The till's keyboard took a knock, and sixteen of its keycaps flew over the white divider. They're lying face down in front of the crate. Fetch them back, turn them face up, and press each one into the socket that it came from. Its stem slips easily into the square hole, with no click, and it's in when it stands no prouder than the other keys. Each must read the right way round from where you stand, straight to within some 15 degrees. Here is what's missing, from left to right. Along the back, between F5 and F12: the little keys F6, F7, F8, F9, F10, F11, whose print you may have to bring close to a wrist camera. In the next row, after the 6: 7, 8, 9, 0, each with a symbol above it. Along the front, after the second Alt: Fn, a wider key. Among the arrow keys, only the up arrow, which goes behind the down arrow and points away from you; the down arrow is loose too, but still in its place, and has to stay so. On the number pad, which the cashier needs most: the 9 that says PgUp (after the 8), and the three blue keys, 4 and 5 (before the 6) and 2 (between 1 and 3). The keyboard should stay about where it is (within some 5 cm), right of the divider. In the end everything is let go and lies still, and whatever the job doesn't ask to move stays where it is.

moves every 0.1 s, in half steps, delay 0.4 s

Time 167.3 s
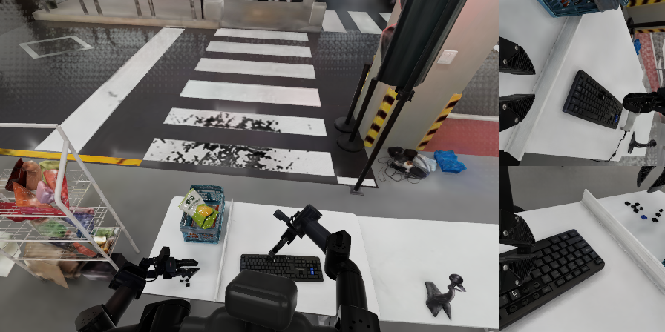C546 R537807388445576465535559573009e584714341 L444809369582552523535486408024e397728284

R527530506514488488492 L483532497495498517500
R525530506518484485492 L481534497495496521500
R519522505514486488492 L486524498497498517500
R515516504516484485492 L489522496493498519500
R515516506520482483492 L490522498494496523500
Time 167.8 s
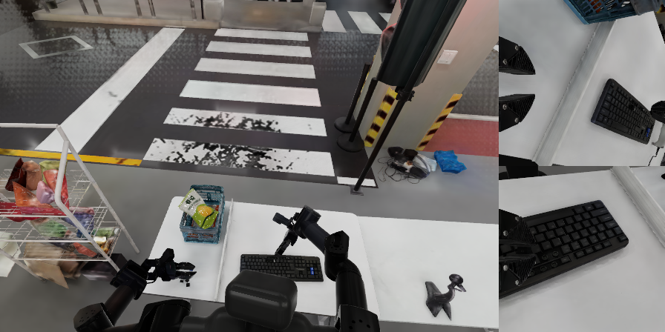C546 R545816392459586470531544584009e584715340 L439819368572565523540487409024e395726285

R506510501515486490492 L496510501497498517500
R506508501514484488492e521502493 L495510497495498517500
R513510504522480482492e523500492 L491514497494496525500
R495506497513488492492 L498504500497498517500
R501506494512486488492 L502504500496498515500
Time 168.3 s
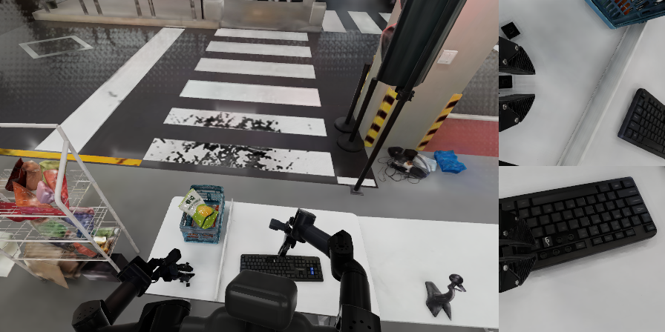C546 R549821393474594480523526594009e589714340 L436825368559578522545491411024e394723285

R511508504522482482492 L490512500494496525500
R504508499523476480492 L496508501494496527500
R506508499523476480492 L500504502494496527500
R502504498512486488492 L504502499496498515500
R501500496 L509498503
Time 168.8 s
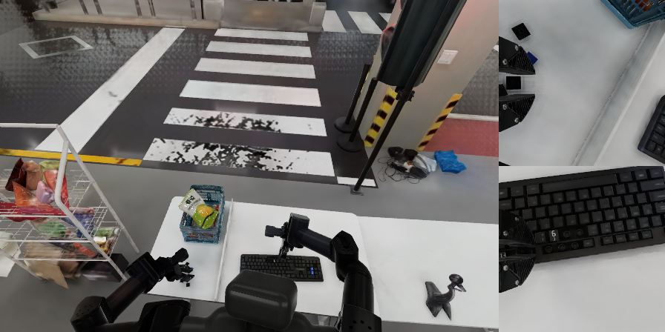C546 R551824394489599493511508599009e593713339 L434828368543588520549495413024e393721286

R504498501
hold
L496502499
L496502499
hold
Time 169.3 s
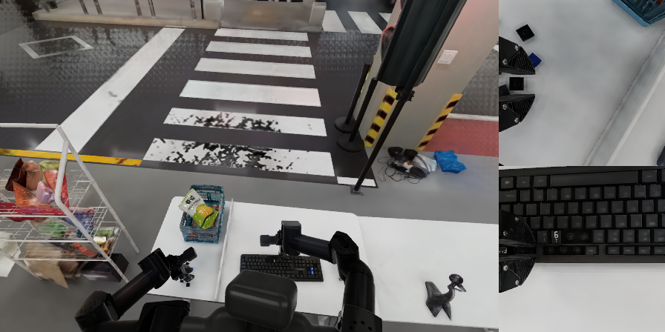C546 R552825394499600504499496600009e594713339 L434829368530594517551500414024e394722289

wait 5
R496504501 L500506500
R494510501 L500510500
R491512497 L502510502
R493512497 L502510502
R496510499 L502508502
R498506498 L502504500
R497504496
R498502498 L504500501
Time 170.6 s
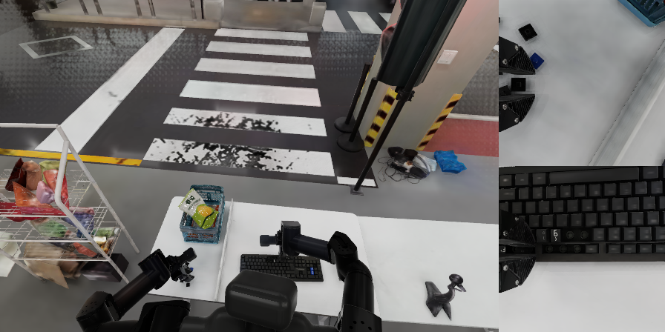C546 R551826395500600504499496600009e593713339 L433831368529594517552500414024e395723289

R498502498 L504500501
R498502498
R498502498
hold
hold
hold
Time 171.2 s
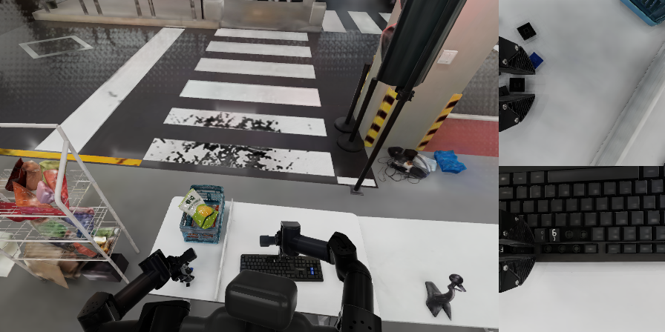C546 R551827395500600504499496600009e593714339 L434832368529594517552500414024e395724289

R498502500502500500514 L500500500500500500485
R500502500502500500506 L500500500500500500485
R499500496 L500500500500500500489
L500500500500500500494
L500500500500500500494
L500500500500500500494
R500496502
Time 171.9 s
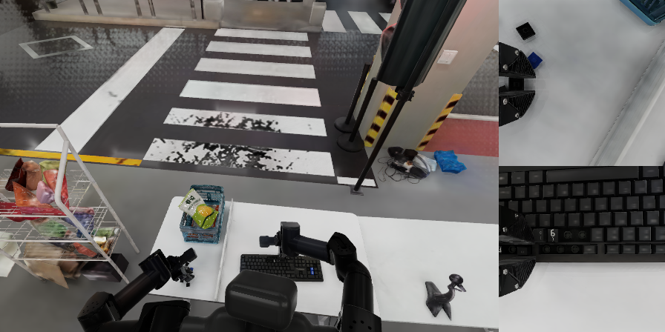C546 R551827394500600505499495600015e593714339 L434832368530594517551500414015e395724289

R500490502
R500492500500500500492
R502496500500500500492
R502502500500500500495
R502506500
R500508500
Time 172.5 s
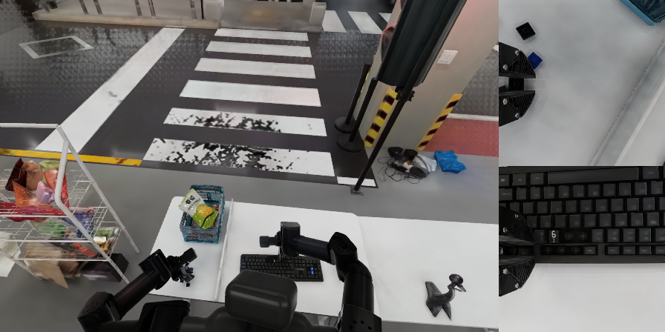C546 R551827394500600505499495600013e593714339 L434832368530594517551500414015e395724289

R498510498
R498508498
R499506496
R499506494
R499506494
